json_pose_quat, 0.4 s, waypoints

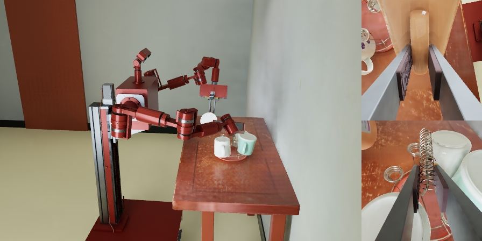R 576 -29 149, 13 81 -58, 99 -16 0, 15. L 463 121 213, -6 -34 -94, -98 18 0, 16. Base. Head 0 42. Camera 493 -1776 854, -11 93 -34, 99 11 0
{"right": {"position": [0.576, -0.029, 0.149], "rotation": [0.298, -0.676, -0.576, -0.351], "gripper": 0.015}, "left": {"position": [0.463, 0.121, 0.213], "rotation": [0.133, 0.629, -0.757, 0.112], "gripper": 0.016}, "base": [0.000, 0.000, 0.000], "head": [0.000, 0.735]}

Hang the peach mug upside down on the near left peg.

{"right": {"gripper": 0.000}, "left": {"position": [0.484, 0.111, 0.218], "rotation": [0.284, 0.637, -0.661, 0.276], "gripper": 0.000}, "head": [0.000, 0.733]}
